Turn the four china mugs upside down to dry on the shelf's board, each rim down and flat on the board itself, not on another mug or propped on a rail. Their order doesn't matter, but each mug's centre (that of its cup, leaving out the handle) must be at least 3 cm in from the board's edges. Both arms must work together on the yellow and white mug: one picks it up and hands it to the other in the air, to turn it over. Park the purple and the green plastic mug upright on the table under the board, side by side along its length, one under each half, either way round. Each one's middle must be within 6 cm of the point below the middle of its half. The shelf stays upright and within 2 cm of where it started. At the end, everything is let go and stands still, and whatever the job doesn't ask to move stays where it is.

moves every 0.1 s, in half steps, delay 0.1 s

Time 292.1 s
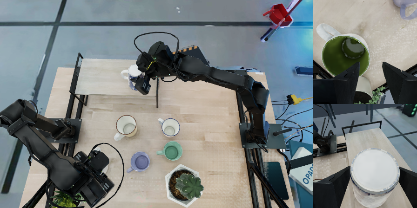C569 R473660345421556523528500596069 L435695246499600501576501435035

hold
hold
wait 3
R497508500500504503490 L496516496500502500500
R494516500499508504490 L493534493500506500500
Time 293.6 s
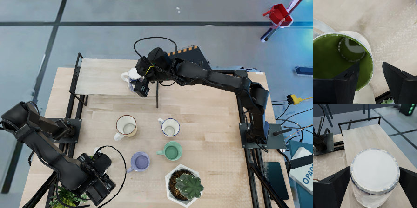C569 R472666345421555527533501595069 L434706245499600501574501433035

R500506500 L500510500
R501506501 L500510500
R500506500 L500510500
R500508500 L500512500
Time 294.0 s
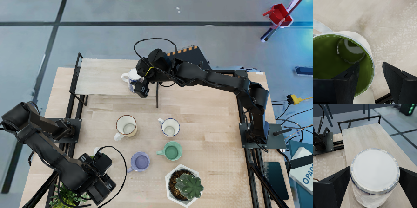C569 R472667345421555527533501595069 L434707245499600501574501433035

R500504500 L500512500
R500504500 L500508500
L500502500500500500464
L500500500500500500464
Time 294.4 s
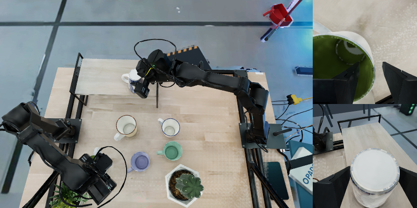C569 R472668345421555527533501595069 L434709245499600501574501433023

L499500501500500500477
L499500501500500500493
L500500500500500500493
L501502501500500500493
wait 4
R501506499
R500508500
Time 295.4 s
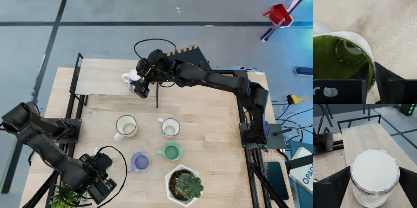C569 R472668345421555527533501594069 L434709245499600501574501433007

R501512501
R501510501
R500512500
R500512500
